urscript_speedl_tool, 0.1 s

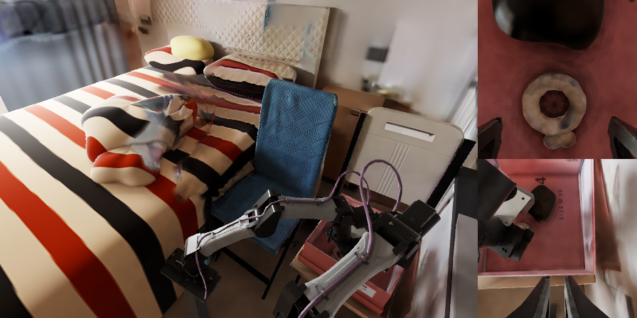R 405 609 401, 39 80 45, 75 1 -66, 10. L 389 840 550, 26 96 7, 28 -1 -96, 78. Camera 911, 0 60 80, 100 0 0

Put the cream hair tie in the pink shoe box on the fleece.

speedl(in_tool([0.000, 0.000, 0.000, 0.00, 0.00, 0.00]), a=5) # right
rq_move(229) # right
speedl(in_tool([0.030, -0.011, -0.067, -0.02, 0.18, -0.01]), a=5) # left
rq_move(33) # left
